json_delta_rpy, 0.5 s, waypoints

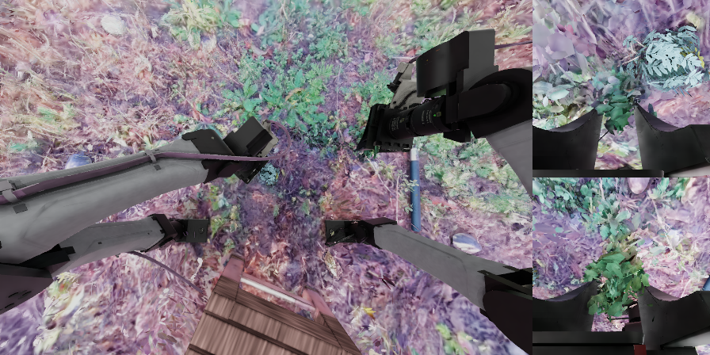R 249 -275 163, 32 -3 -95, -10 -100 0, 48. L 203 75 55, 25 -21 -94, -68 -74 -2, 41. Camera 75 15 550, 20 -1 -98, 1 -100 1

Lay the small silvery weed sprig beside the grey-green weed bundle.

{"right": {"position": {"x": -31.5, "y": 79.5, "z": -13.6}, "rotation": {"roll": -0.3, "pitch": 1.5, "yaw": -5.6}, "grip": 0.05}, "left": {"position": {"x": -8.8, "y": 6.3, "z": -23.5}, "rotation": {"roll": 1.2, "pitch": 2.2, "yaw": -1.7}, "grip": 0.65}}
